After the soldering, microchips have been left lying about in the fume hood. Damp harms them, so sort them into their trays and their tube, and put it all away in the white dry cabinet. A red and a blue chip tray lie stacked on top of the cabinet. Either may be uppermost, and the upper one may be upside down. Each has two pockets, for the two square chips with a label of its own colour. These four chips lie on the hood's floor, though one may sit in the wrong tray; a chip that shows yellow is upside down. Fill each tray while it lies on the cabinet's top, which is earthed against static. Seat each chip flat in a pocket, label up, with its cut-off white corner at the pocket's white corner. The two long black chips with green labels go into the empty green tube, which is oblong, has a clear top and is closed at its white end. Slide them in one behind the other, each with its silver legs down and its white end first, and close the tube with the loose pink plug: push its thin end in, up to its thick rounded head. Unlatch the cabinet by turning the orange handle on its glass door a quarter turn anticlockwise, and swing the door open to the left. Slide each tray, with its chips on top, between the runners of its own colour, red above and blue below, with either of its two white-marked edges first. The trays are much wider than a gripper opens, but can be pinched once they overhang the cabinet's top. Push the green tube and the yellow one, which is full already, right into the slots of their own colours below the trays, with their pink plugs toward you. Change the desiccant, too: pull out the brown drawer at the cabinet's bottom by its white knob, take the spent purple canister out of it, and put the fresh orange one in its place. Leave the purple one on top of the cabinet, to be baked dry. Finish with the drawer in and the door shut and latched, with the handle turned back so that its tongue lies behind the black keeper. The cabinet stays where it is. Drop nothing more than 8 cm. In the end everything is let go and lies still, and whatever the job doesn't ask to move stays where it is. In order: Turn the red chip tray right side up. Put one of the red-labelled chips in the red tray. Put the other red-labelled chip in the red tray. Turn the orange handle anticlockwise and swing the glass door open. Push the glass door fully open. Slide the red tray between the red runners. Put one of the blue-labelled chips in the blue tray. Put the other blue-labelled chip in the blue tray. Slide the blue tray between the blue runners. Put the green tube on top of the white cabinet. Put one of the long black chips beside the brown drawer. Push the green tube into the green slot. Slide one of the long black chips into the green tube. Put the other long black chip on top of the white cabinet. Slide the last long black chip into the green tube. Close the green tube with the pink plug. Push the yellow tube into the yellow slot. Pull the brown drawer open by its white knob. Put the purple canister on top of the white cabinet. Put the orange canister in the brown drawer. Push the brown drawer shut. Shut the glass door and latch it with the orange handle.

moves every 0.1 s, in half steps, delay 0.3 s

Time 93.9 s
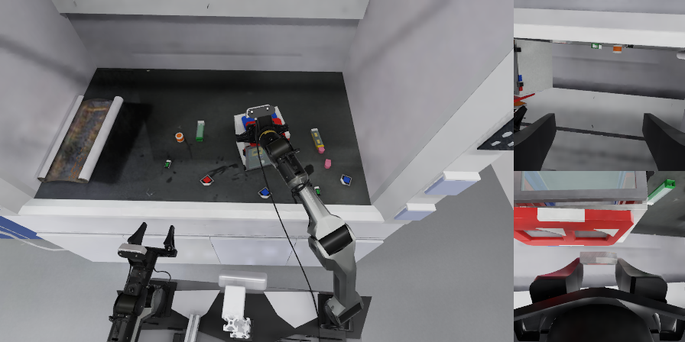C559 R501675399474553581404497470037 L425710326513508599401506513086

R503492510506502496490
R503490508506500496490
R503490508508500495490
R503492508506500496490
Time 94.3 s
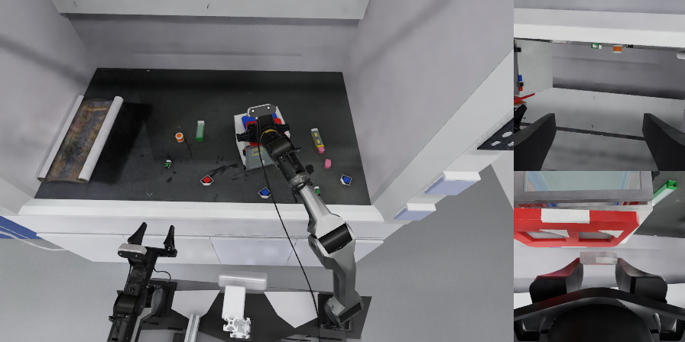C559 R502675400474553580404497471037 L425710326513508599401506513086

R502494506506500498490
R500494504
R500494502
hold
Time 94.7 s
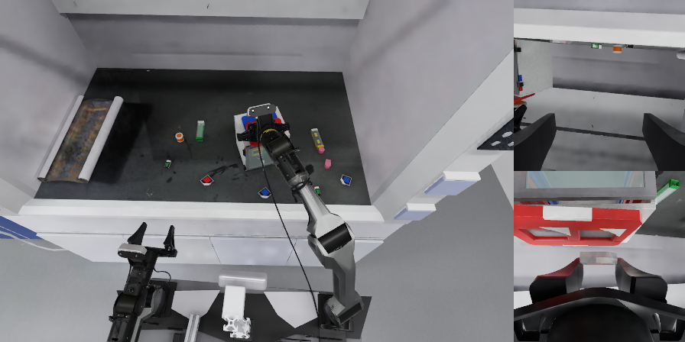C559 R502674401475553581404499471037 L425710326513508599401506513086

hold
hold
hold
hold
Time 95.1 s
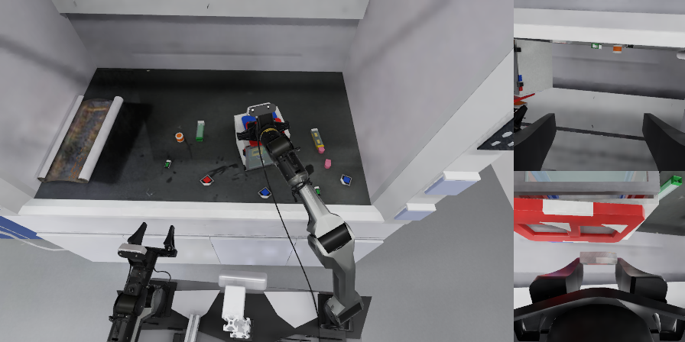C559 R502674401474551582404499471037 L425710326513508599401506513086

hold
hold
hold
R502502498500504500490
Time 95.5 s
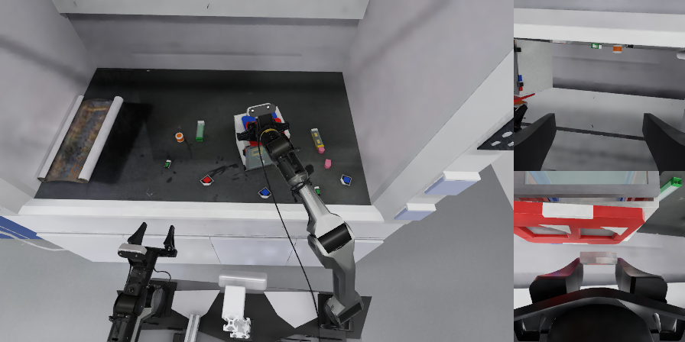C559 R502674401474552582404499470037 L425710326513508599401506513086

R504508498498510500490
R502514498498514500490
R500520496498516502490
R502526496498516502490
R502526496498512500490
R500518498500508500490
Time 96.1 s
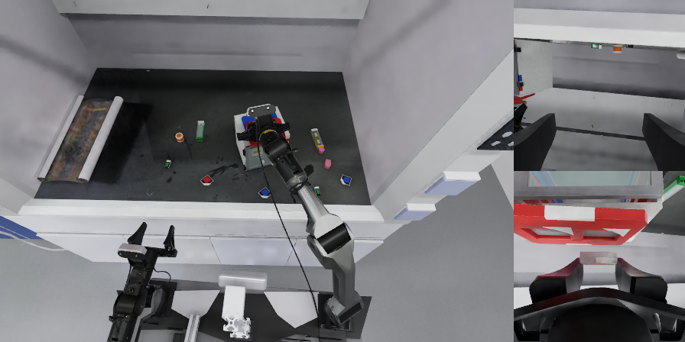C559 R503676401479551583403500476037 L425710326513508599401506513086

R500510498
R500506496
R502508496
R502508496
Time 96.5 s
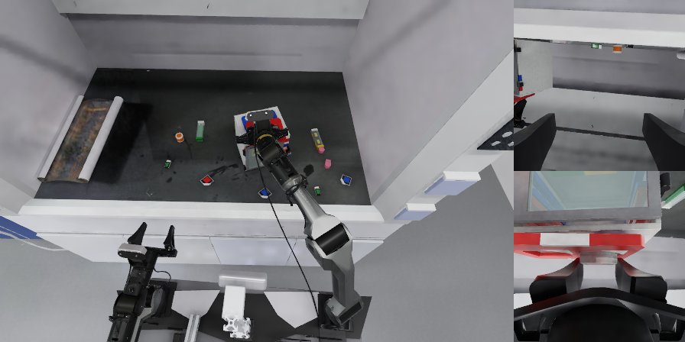C559 R503680401484552584402500481037 L425710326513508599401506513086

R500506498
R500506498
R502506498
R502506498
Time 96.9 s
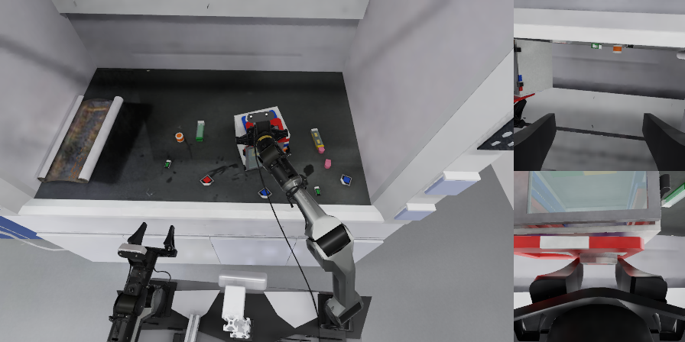C559 R503680401483551584402500481037 L425710326513508599401506513086

R500506498
R502506498
R502506498
R502504500
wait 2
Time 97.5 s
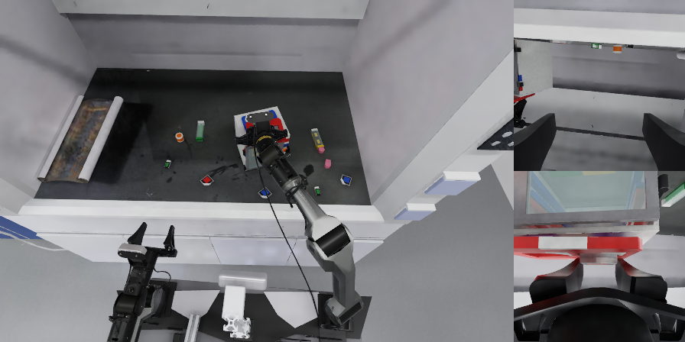C559 R502680401484551585402500481037 L425710326513508599401506513086

hold
R502502500498502500514
R502502500498502500511
R500502500500500500509
hold
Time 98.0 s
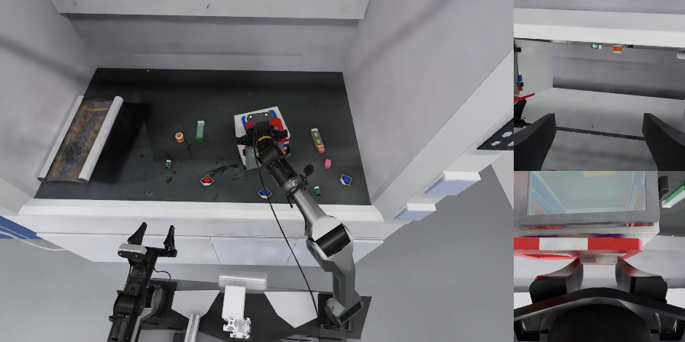C559 R503680401484551584402500481038 L425710326513508599401506513086

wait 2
R500494496
R499486490
R494470474500498502500
R489452457498494502500
R468452444496486504500
R450456437497478508500
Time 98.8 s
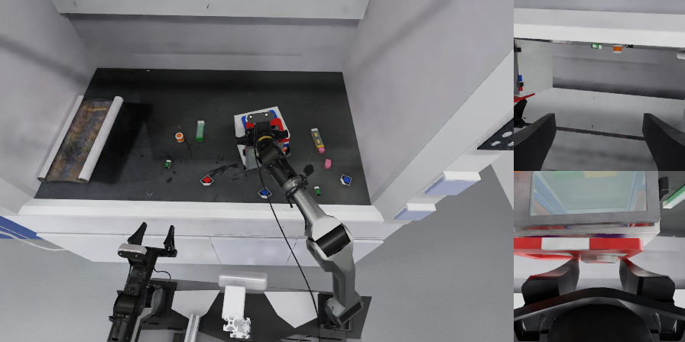C559 R503680400485552584402500482047 L425710326513508599401506513086

R442468442497476508500
R432488446497472508500
R427506451496470506500
R421516451497468508500
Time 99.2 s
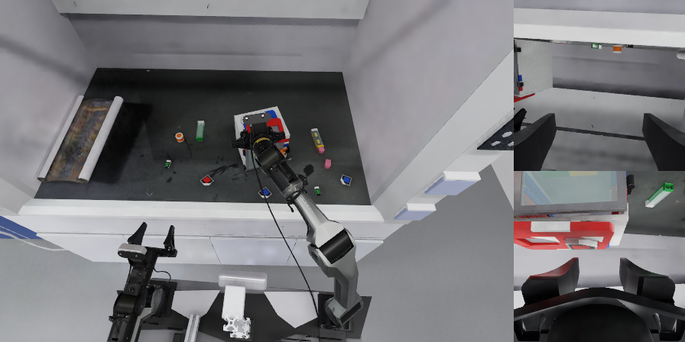C559 R496673391476553581404497474047 L425710326513508599401506513086

R440510466498476506500
R440514472501476508505
R434520474501474508500
R422532473501470508500
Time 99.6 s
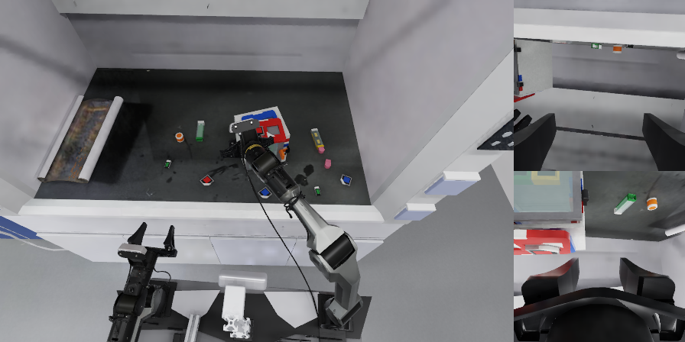C559 R486676384463555575409494460047 L425710326513508599401506513086

R438524478501476508500
R439536484502478506500
R435550490504478506500
R425562491506474506500
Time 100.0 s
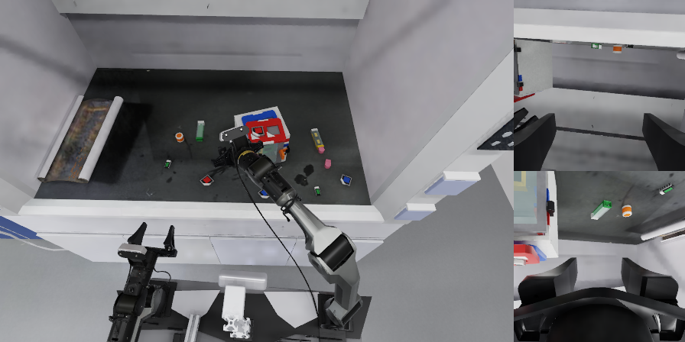C559 R477679380453554570415492448052 L425710326513508599401506513086

R439550492504480506500
R443550494506484506500
R444552496511484507500
R438558496515484507500
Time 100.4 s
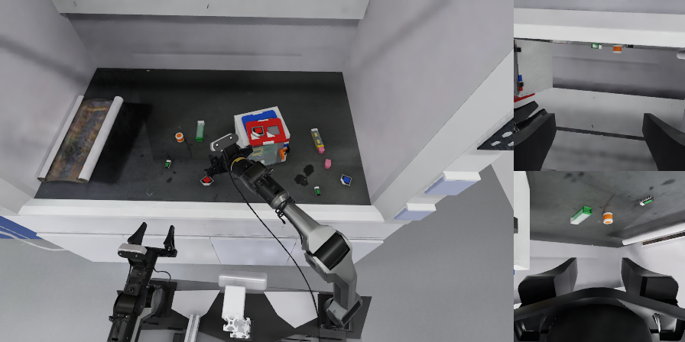C559 R468688378445552565422494438052 L425710326513508599401506513086

R452546497513486507500
R460546501509492509500
R470540506509496511500
R472538508509500511500
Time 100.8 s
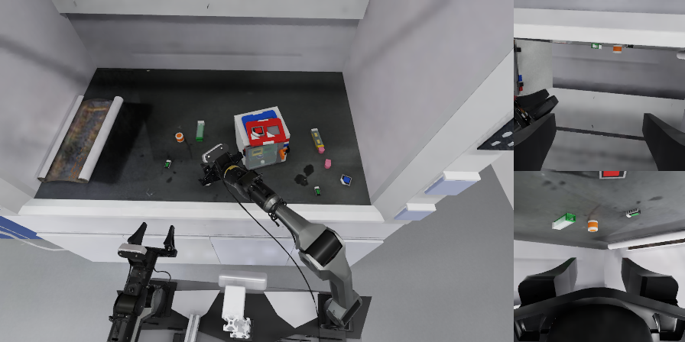C559 R460699377439549563428499431052 L425710326513508599401506513086

R476534506507500512500
R480526505507502512500
R486514505505502512500
R490508507505502510500
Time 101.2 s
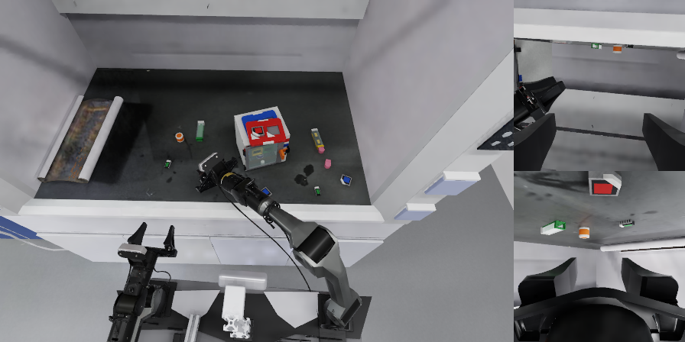C559 R456707377437545563430501429052 L425710326513508599401506513086

R494506506503504510500
R494504506503504510500
R494506506503504510500
R494506506503506510500
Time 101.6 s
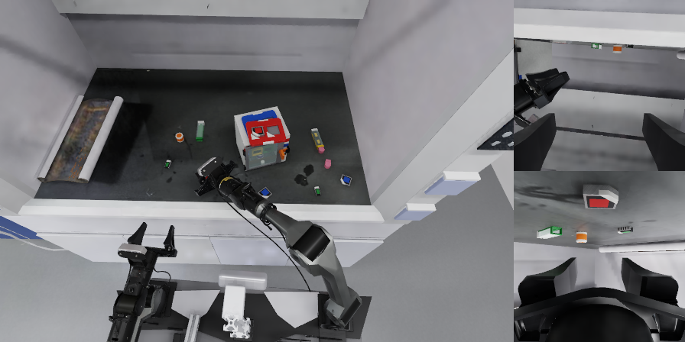C559 R455711377436543564430502429052 L425710326513508599401506513086

R496506506503506510500
R498500506501506508500
R500494506501504508500
R500490504501504508500
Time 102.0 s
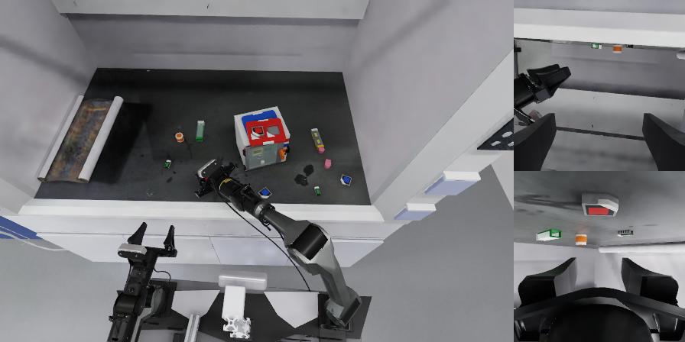C559 R454714378436541564430502429052 L425710326513508599401506513086

R500488504501504508500
R500488504501504508500
R502488504501504508500
R502490504500504506500
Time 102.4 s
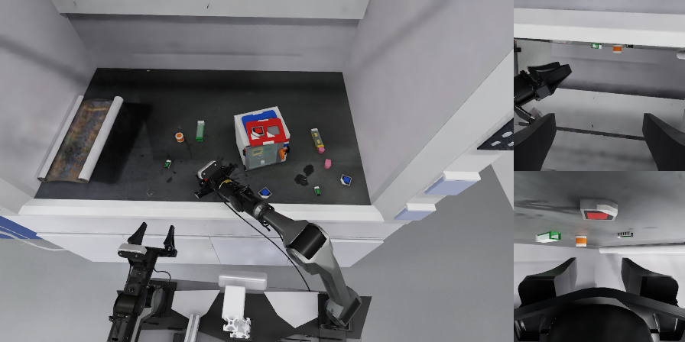C559 R454714378436541565430502429052 L425710326513508599401506513086

R502492502
R500494502
R500496500
hold
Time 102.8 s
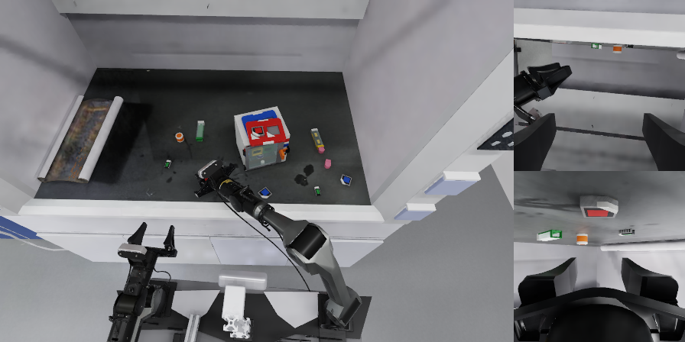C559 R454714378436539566428499430052 L425710326513508599401506513086

hold
hold
hold
R500504500
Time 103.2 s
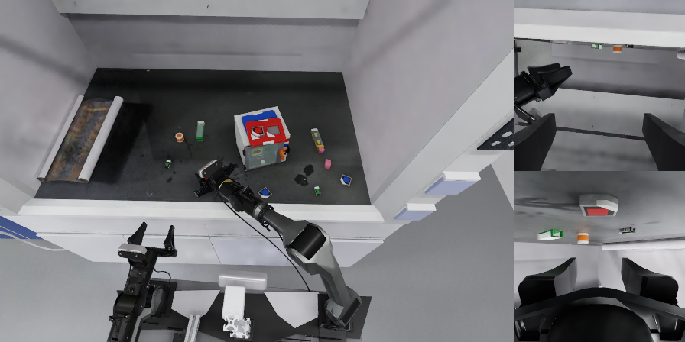C559 R454713378436539566428499430052 L425710326513508599401506513086

R500510502
R500528502
R498544502500502500500
R498542502
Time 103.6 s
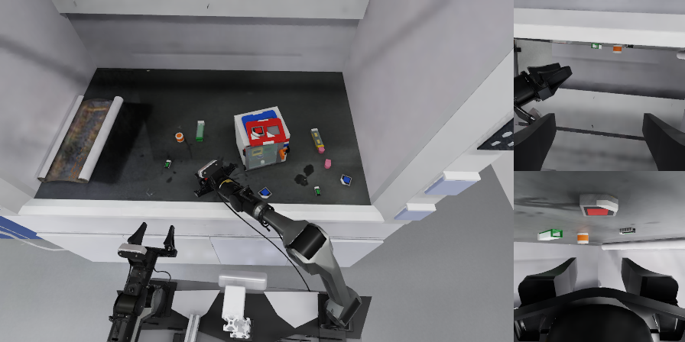C559 R454713378436539566428499430052 L425710326513508599401506513086

R498544502
R498540502
R498538502
R498534500
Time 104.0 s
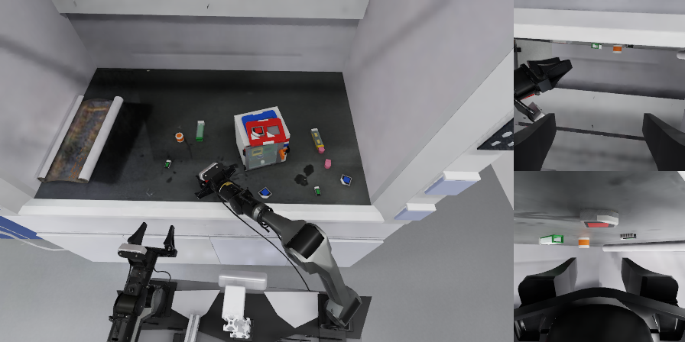C559 R454718378436539567428500431052 L425710326513508599401506513086

R498530500
R498526500
R498526500
R498526500
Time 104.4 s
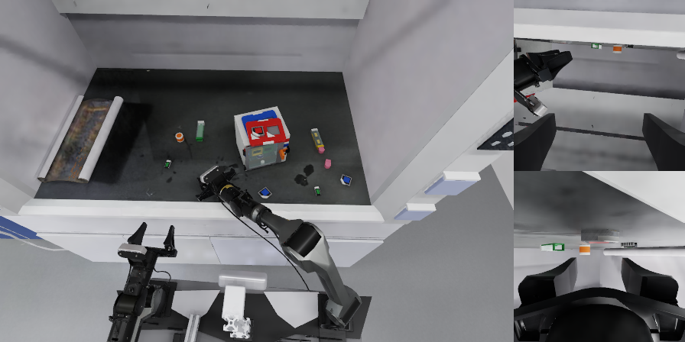C559 R454722379437539567427499431052 L425710326513508599401506513086

R500524498
R500522498
R498516500
R498514500
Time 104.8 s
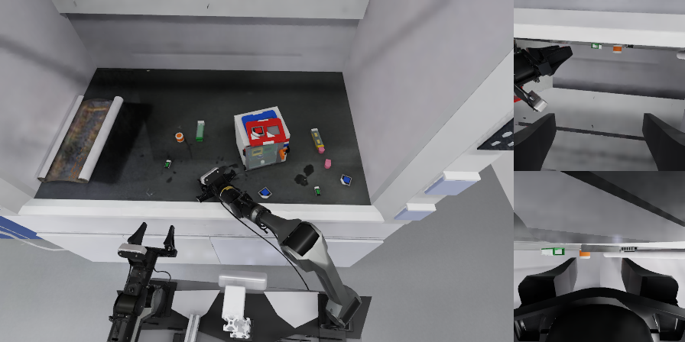C559 R454725379437538567427500432052 L425710326513508599401506513086

R498512500
R498508500
R498510500
R498508500
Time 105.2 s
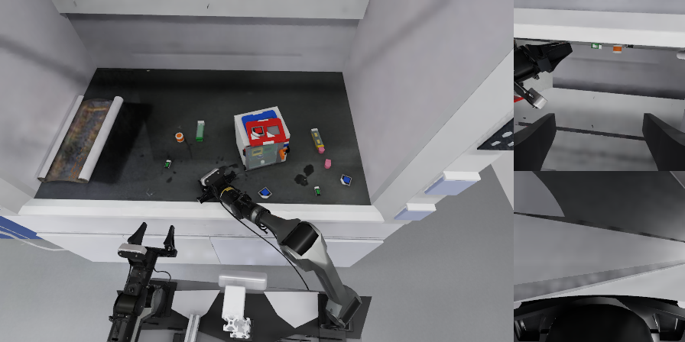C559 R454726379437539567427500432052 L425710326513508599401506513086

R498506500
hold
hold
hold
hold
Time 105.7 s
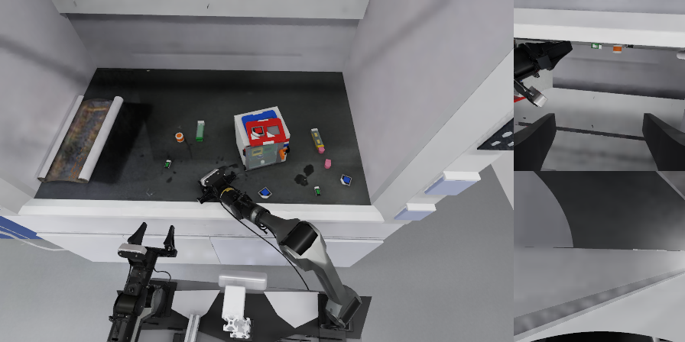C559 R454727378437539567427500431052 L425710326513508599401506513086

R500498500500502500460
R500498500500502500460
R500498500500500500463
R500498500500500500464
R500498500500500500464
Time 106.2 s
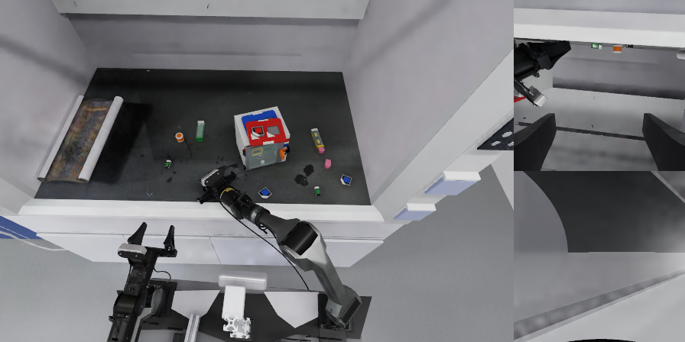C559 R454727378437539567427500431037 L425710326513508599401506513086

R502500502500500500464
R502500502
R500500500
hold
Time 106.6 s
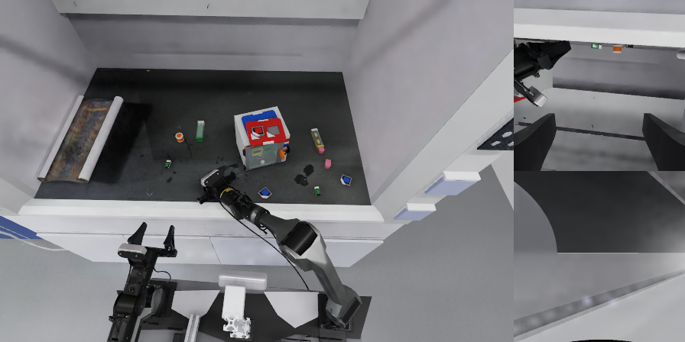C559 R454727378437539567427500431037 L425710326513508599401506513086

hold
R502492502
R502484500
R502460494498498498490
R503436486496496496490
R512400475494494494490
R522372470494494494490
R539360485496500494490
R552362502498508496490
R570372525502518498490
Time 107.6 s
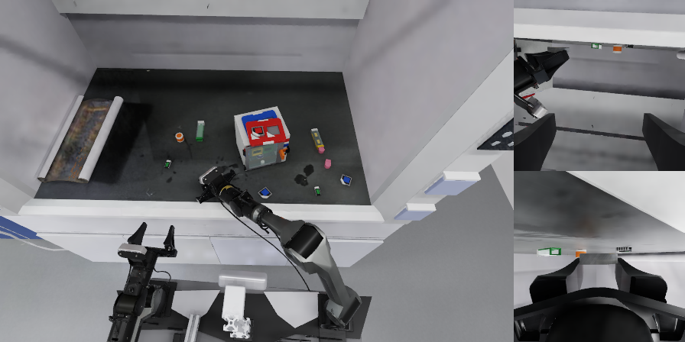C559 R455717375436544563430500429037 L425710326513508599401506513086

R579382537506522500490
R587390542508526501490
R591394546510526503490
R599400545510528503490
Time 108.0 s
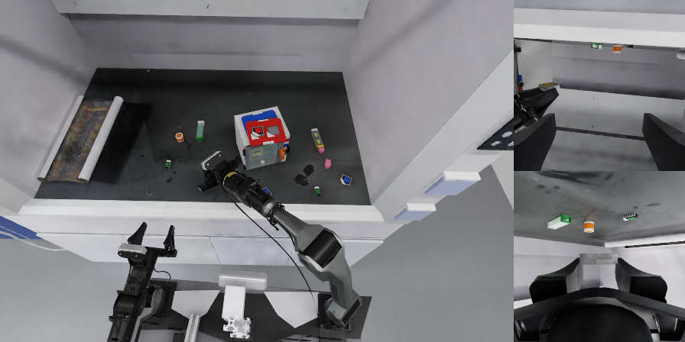C559 R463695378441544567426502433037 L425710326513508599401506513086

R607406545512530503490
R603428541508530501490
R595446538506528502490
R589460536504526502490
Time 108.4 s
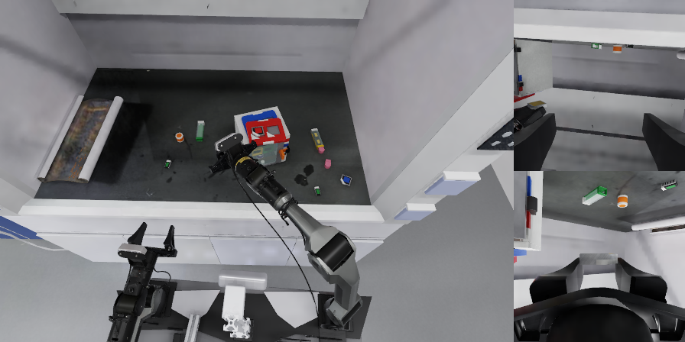C559 R478679386451539578416504445037 L425710326513508599401506513086

R560474524502518500490
R562484526502520500490
R570490529500522500490
R587492536498526500490
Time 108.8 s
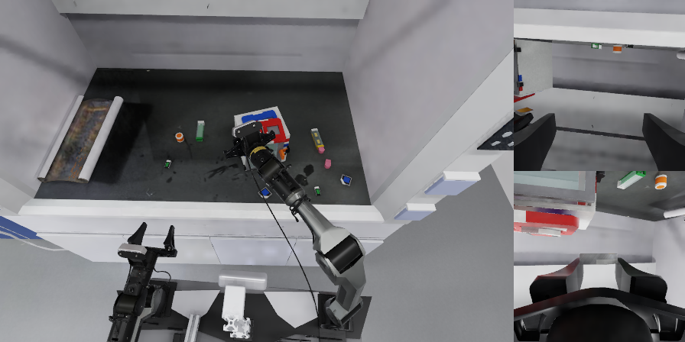C559 R491672392461536585410504457037 L425710326513508599401506513086

R568496527498520498490
R560504524498518498490
R554508522496516500490
R554514524496516500490
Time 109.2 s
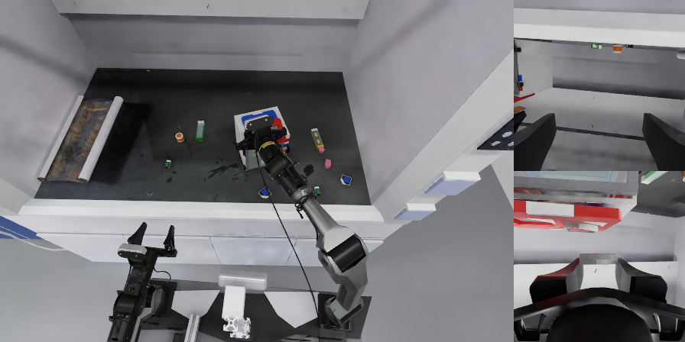C559 R501671396470536589405502468037 L425710326513508599401506513086

R552518525496514498490
R544520521494514496490
R533522516494510496490
R527524514494508494490
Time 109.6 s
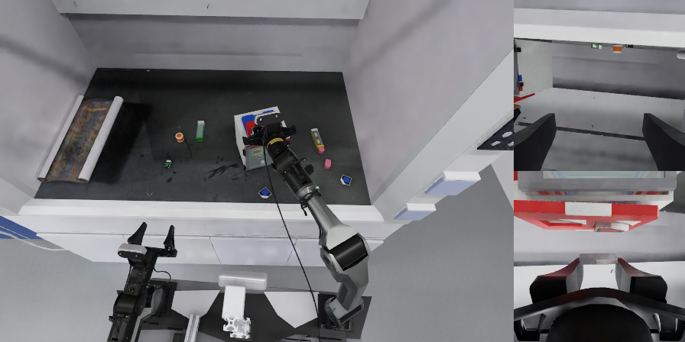C559 R508671400476535590403500474037 L425710326513508599401506513086

R525526514496508494490
R523528514494508496490
R523530514494508496490
R523532516494508494490
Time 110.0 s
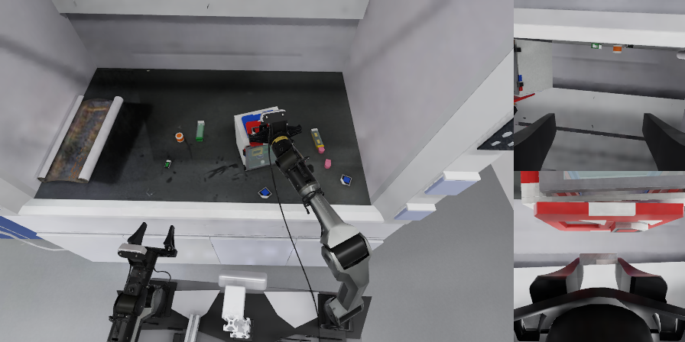C559 R512671401479536591403499478037 L425710326513508599401506513086

R521532515494508494490
R517530511494506494490
R513526509494504494490
R511524507494504494490
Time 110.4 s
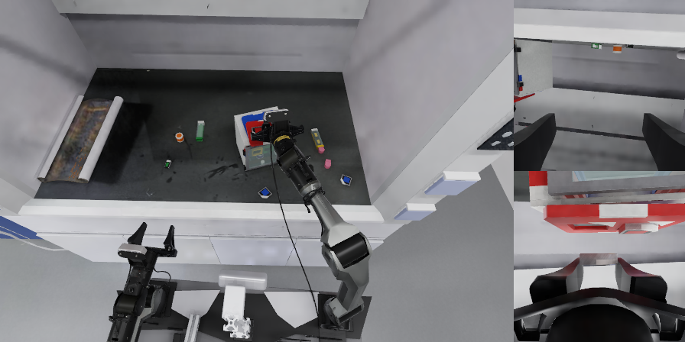C559 R514672402481536591402498480037 L425710326513508599401506513086

R510524505495504492490
R510522505496504494490
R508522505496504494490
R508522505496502494490
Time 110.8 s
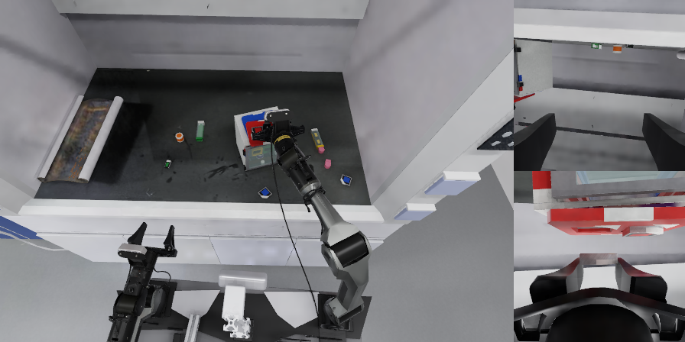C559 R515673403481537591402498481037 L425710326513508599401506513086

R506518504496502496490
R504510502
hold
hold
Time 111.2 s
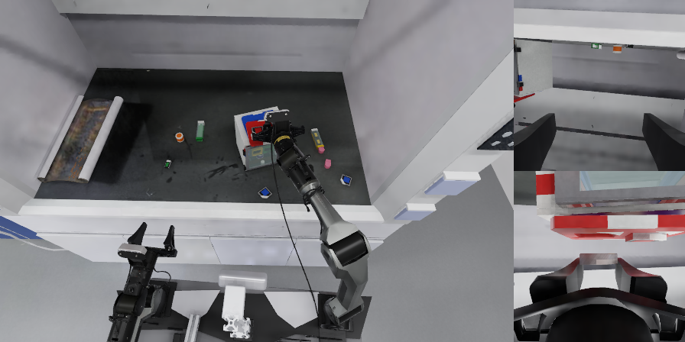C559 R516675403483538591402499482037 L425710326513508599401506513086

hold
R502504500
R502510500
R500514500
R498512500
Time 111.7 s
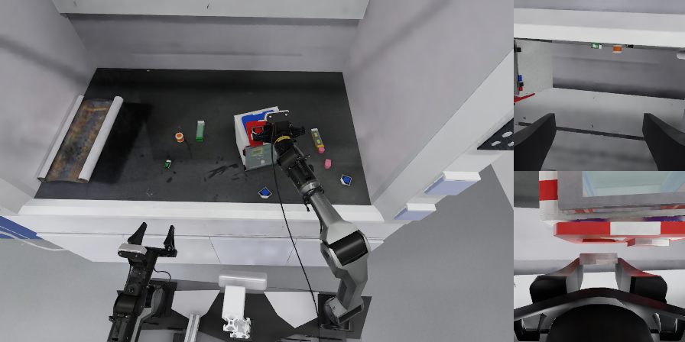C559 R516676403484539591402500482037 L425710326513508599401506513086

R496508500
R496504500
R498506498
R500506498
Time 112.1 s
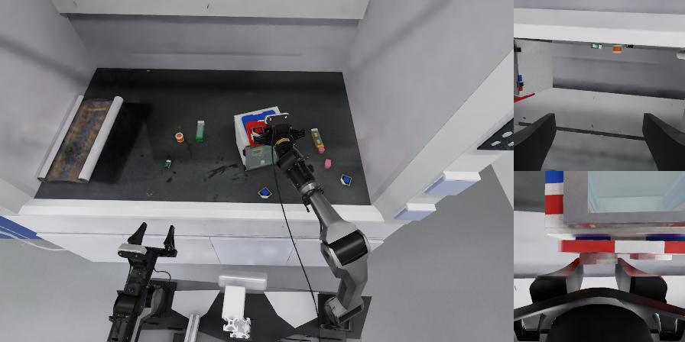C559 R516679403484540590402501482037 L425710326513508599401506513086

hold
hold
hold
hold
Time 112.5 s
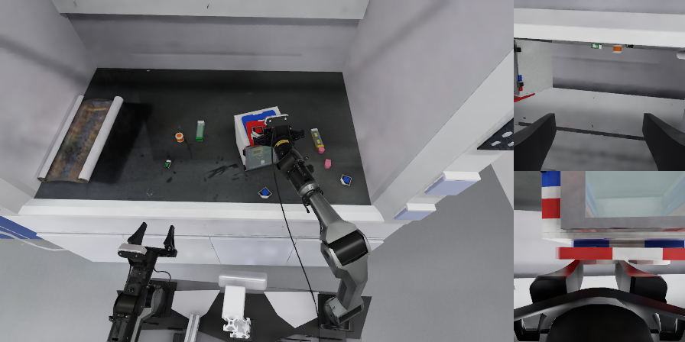C559 R516680404484539591402501482037 L425710326513508599401506513086

hold
R500502498498500500514
R500502498498500500511
R500502498498500498508
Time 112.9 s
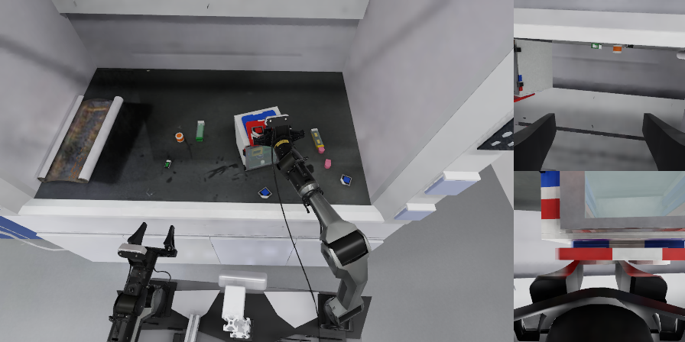C559 R516680404484538591402500482037 L425710326513508599401506513086

hold
hold
hold
R500494494
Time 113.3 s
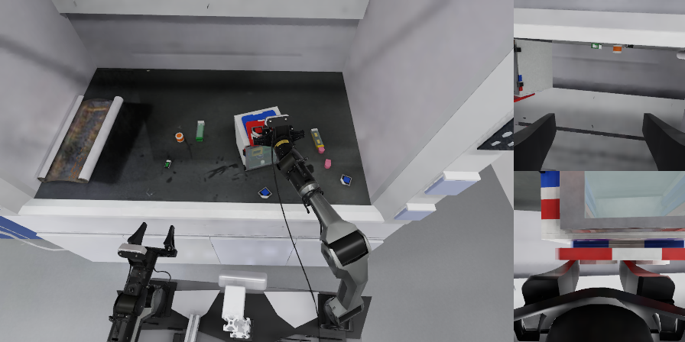C559 R516680404483539591402500482047 L425710326513508599401506513086

R499486488
R500470472500498502500
R501454458504496504500
R500450436511486507500
